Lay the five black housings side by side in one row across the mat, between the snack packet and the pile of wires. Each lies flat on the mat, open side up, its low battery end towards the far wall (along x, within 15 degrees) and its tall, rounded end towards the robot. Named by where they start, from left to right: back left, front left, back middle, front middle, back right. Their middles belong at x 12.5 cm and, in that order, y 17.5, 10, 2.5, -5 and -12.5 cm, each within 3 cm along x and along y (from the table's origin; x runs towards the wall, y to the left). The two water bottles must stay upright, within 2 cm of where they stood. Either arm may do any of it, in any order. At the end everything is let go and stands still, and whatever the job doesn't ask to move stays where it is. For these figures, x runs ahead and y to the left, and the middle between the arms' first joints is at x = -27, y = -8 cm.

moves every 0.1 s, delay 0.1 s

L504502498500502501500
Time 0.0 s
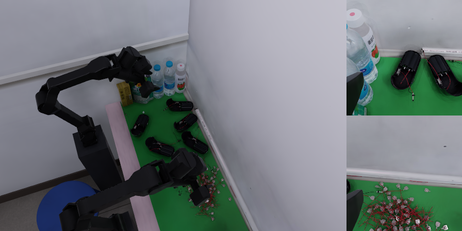C556 R529721336570563533542501409086 L483721441570564530539501408086

L514507494501507503500
L527518488501514507500
L539527480502521510500
L547536473502527512500
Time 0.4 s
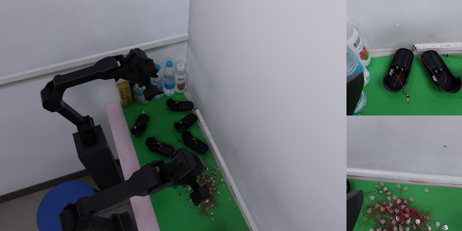C556 R529721336570563533542501409086 L490727438569569521526504403086

L550544466502530512500
L549551460501532512500
L544555456500533511500
L538555456500532509500
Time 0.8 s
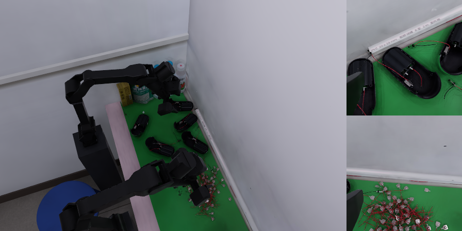C556 R529721336570563533542501409086 L509746424559580494483506402086

L530554456499529507500
L523547461499524505500
L515537470499519504500
L508522482499511503500
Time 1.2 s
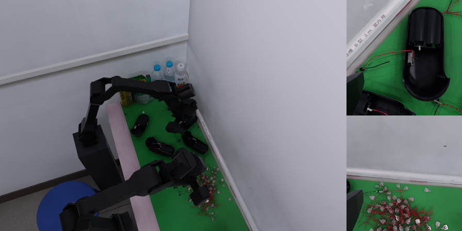C556 R529721336570563533542501409086 L520767408544585473447501415086

L503508492499504501500
L501501498
hold
hold
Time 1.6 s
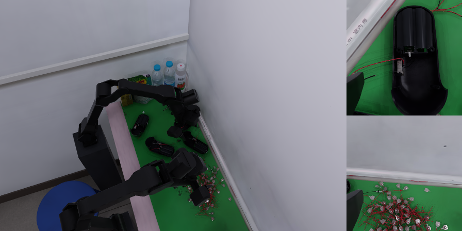C556 R529721336570563533542501409086 L522771405541586469441499419086

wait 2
L502504498500500500495
L504509494500500500495
L504513494501499500494
L504513493
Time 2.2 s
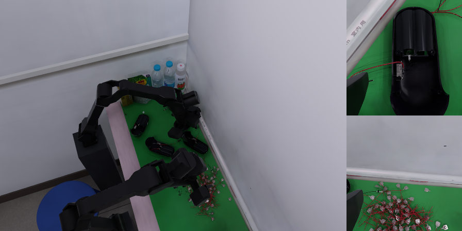C556 R529721336570564533542501409086 L523773404541586469441499419079

L504513495500499500500
L505512495
L505512496
L505511497
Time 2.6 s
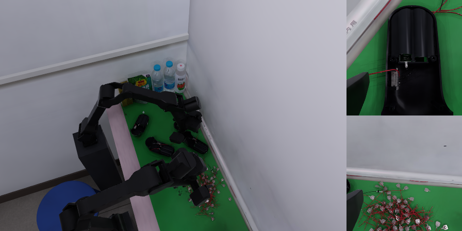C556 R529721336570564533542501409086 L525778401542586470442499418077

L504509496
L504508496
L504508497
L504508498
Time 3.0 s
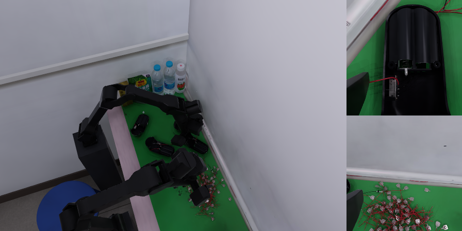C556 R529721336570564533542501409086 L526782400542586470442499418077

L503506498
L503505499
L503505499
L502505499
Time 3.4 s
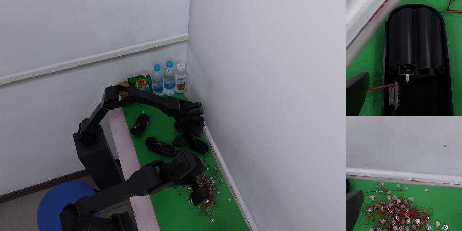C556 R529721336570564533542501409086 L527784399542586470442499418077

L502504499
L502505498
L501503498501499500500
L501503499
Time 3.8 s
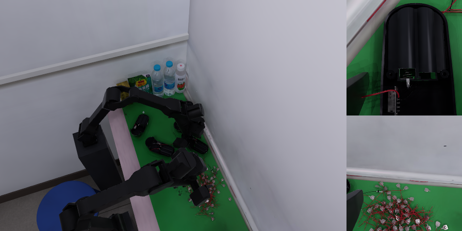C556 R529721336570564533542501409086 L528786399542586470442499418077

L502503499
L501502499500500499495
L501502501500500500495
L500500501500500500492
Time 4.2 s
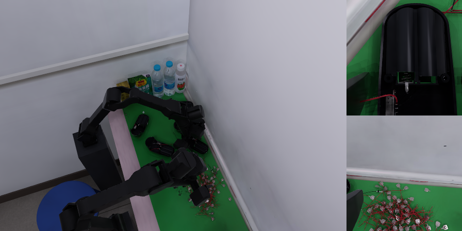C556 R529721336570564533542501409086 L529787398542586471443500418076

L501499500500500500492
L500500499500500500495
L500499500500500500492
L500496500500500500492
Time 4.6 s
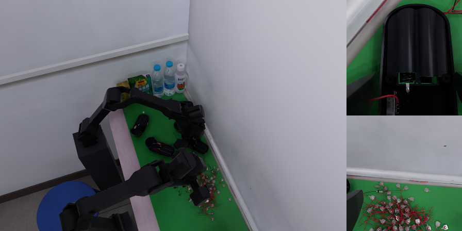C556 R529721336570564533542501409086 L529787398542586471443500418061

L500491500500500500492
L500493500500500500495
L500497500500500500495
L500500500500500500506
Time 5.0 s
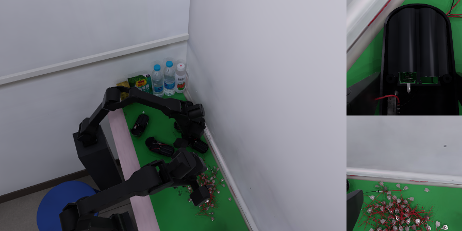C556 R529721336570564533542501409086 L529785398542586471443500418056

hold
L501500495500492500500
L502500490500484500500
L500501486500479500500
L498500487500479500500
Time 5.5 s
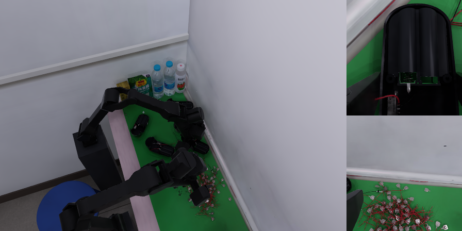C556 R529721336570564533542501409086 L529785396546586477455500411056

L496500488500479500500
L496499488500479500500
L495499489500479500500
L494500488500479500500
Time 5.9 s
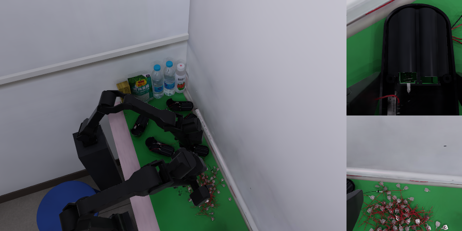C556 R529721336570564533542501409086 L528785390550586492483501402056

L494500489500479499500
L493500490500479500500
L492500493500479500500
L492500495500479500500
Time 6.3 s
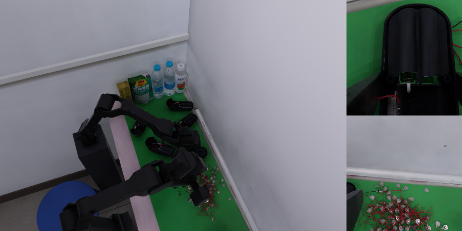C556 R529721336570564533542500409086 L526785386551586505508501400056

L491503498500479500500
L490502500500479500500
L493504501500487500500
L498503501500495500500
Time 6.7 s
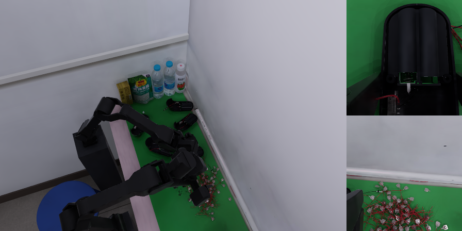C556 R529721336570564533542500409086 L522785385546586521539502408056

L500504501
L500505500
L499503500500500500514
L500502500500500500508
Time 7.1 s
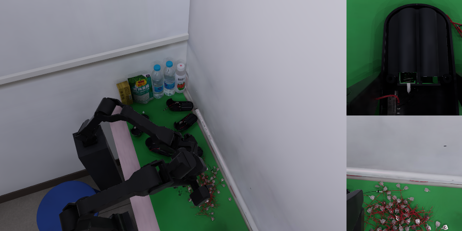C556 R529721336570564533542500409086 L522787385546586522541502409056

hold
L500499500
L497495499
L494489497
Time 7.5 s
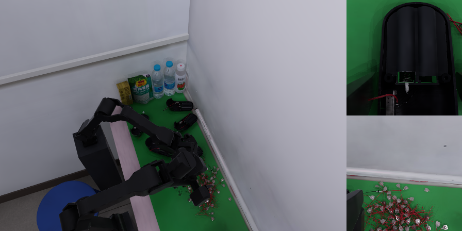C556 R529721336570564533542500409086 L521787385546586522541502409064

L493487497
L493487497
L493487497
L492488497
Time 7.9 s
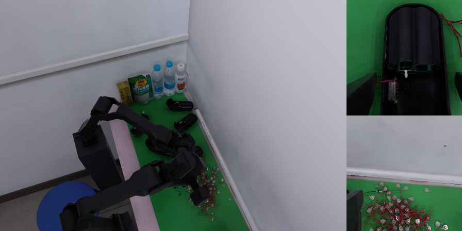C556 R529721336570564533542500409086 L519782384546586522541502409064

L493488497
L492488497
L492487497
L493487496
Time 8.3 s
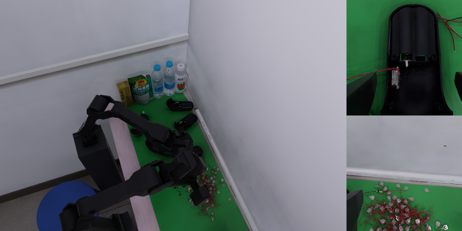C556 R529721336570564533542500409086 L516777382546586522541502409064

L493487496
L493487498
L496493498
L500498500
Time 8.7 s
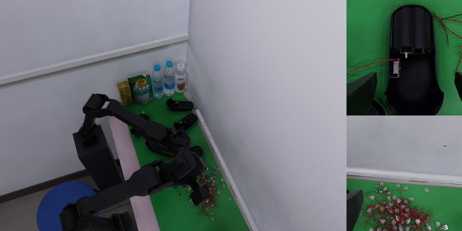C556 R529721336570564533542500409086 L513772381546586522541502409064

L500501500
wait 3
L502500513501497500500
L506499544500491500500
L507498579500485500500
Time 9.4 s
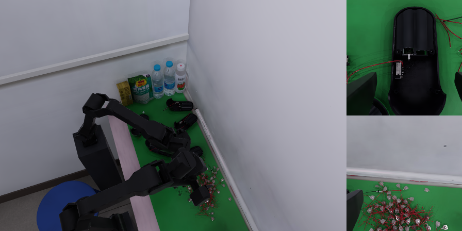C556 R529721336570564533542500409086 L514772385545586524544502410064

L502498598500481500500
L494498591500482501500
L493498561500488500500
L496499525500495500500
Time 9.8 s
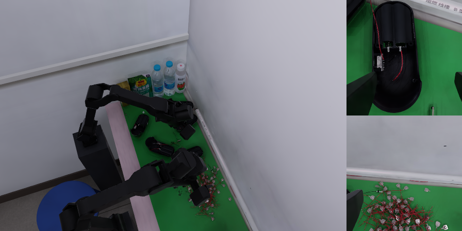C556 R529721336570564533542500409086 L513771420538586534564502423064

L499500504
hold
hold
hold
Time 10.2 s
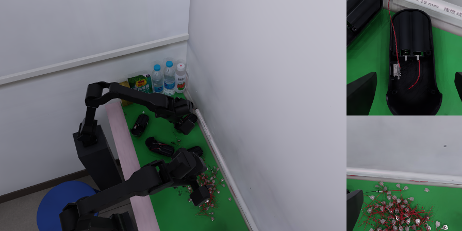C556 R529721336570564533542500409086 L513771423537586535566502425064

L500505499500500500513
L500511498500500500513
L499515498500500500506
L500515500
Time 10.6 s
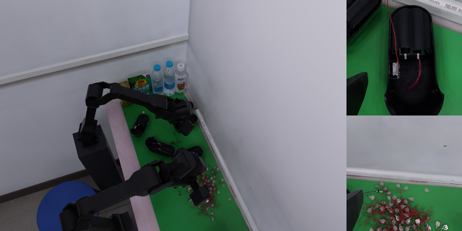C556 R529721336570564533542500409086 L512774423537586535566502424079

L502514501
L504514503
L504514505
L505513506
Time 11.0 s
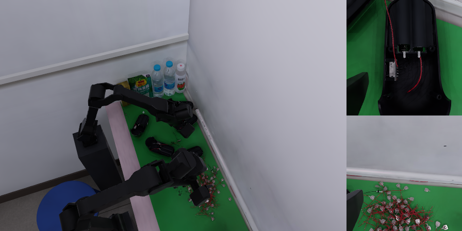C556 R529721336570564533542500409086 L513779423537586535566502425078

L506512505
L506511504
L505510504
L504510504
